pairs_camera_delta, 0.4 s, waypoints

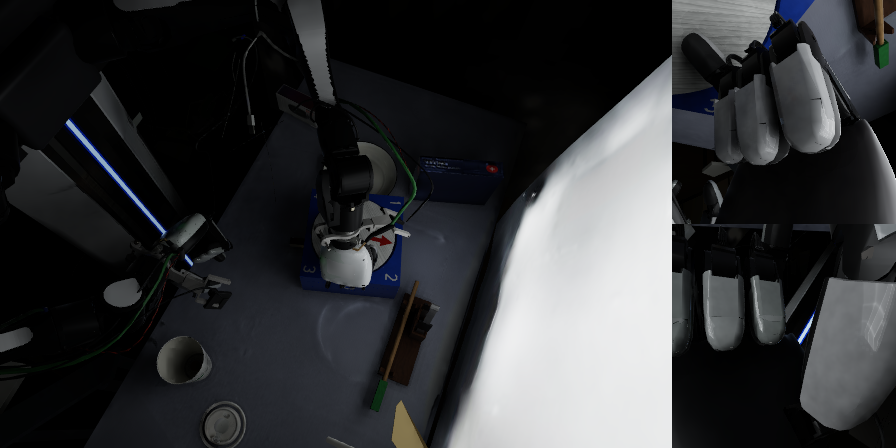R -228 85 846, -1 49 87, -5 87 -49, 34, tips 43 103 72, 47 43 77, 26 77 10, 41 75 -2, 54 74 -18. L 21 38 888, -38 -17 91, -2 98 17, 21, tips 40 -95 74, 40 -47 77, 23 -72 14, 36 -75 1, 53 -72 -12. Camera 948, 0 -41 -91

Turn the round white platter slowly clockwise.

R: grip=+6 thumb thumb_x=+0 thumb_y=+0 thumb_z=+0 index index_x=+0 index_y=+1 index_z=+0 | L: position x=-17 y=-9 z=+8 rotation rx=+1.2 ry=-0.4 rz=+1.0 grip=-2 thumb thumb_x=+0 thumb_y=+0 thumb_z=+0 index index_x=+0 index_y=+0 index_z=+0
